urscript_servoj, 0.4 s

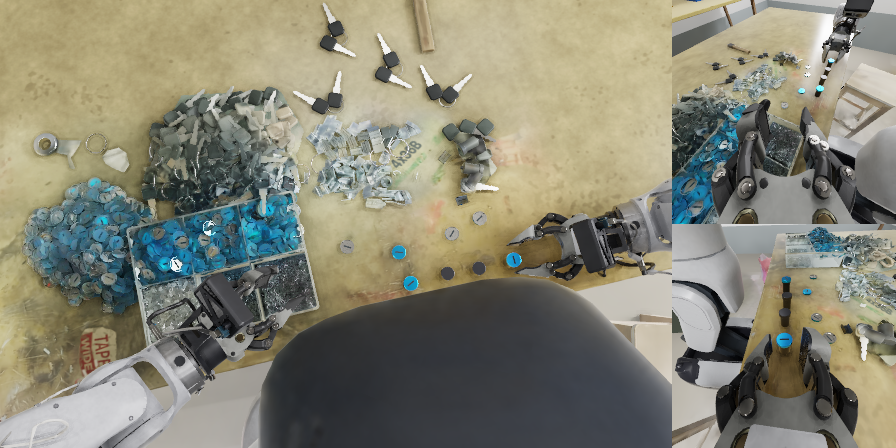R joints -160 30 97 -87 -64 -20 -74, 239 -255 37, -6 97 -25, 100 6 0, 38. L joints 5 -9 45 -136 45 9 22, 249 87 131, 46 -85 -26, -88 -48 0, 37. Camera 187 30 920, 17 -3 -99, -18 -98 0
servoj([-2.7850, 0.5258, 1.6945, -1.5196, -1.1091, -0.3448, -1.2843]) # right
rq_move(175) # right
servoj([0.0834, -0.1533, 0.7818, -2.3702, 0.7777, 0.1535, 0.3793]) # left
rq_move(176) # left

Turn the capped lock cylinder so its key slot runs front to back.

servoj([0.0604, -0.0740, 0.7811, -2.3414, 0.7979, 0.0558, 0.4134]) # left
rq_move(174) # left
